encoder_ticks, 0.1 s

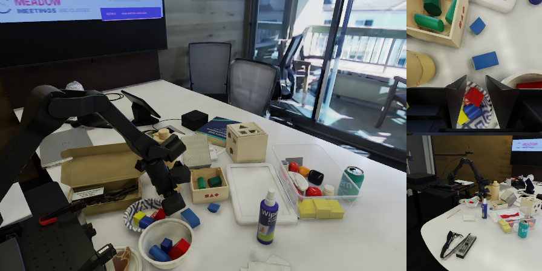R joints 3 136 79 -16 6 23, 462 9 75, 29 -9 -95, -35 -94 -2, 35. Camera 126 -509 638, 59 66 -46, 74 -67 -1
2087,3596,2950,1861,2118,2315,35

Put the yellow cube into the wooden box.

2105,3602,2973,1783,2098,2464,36
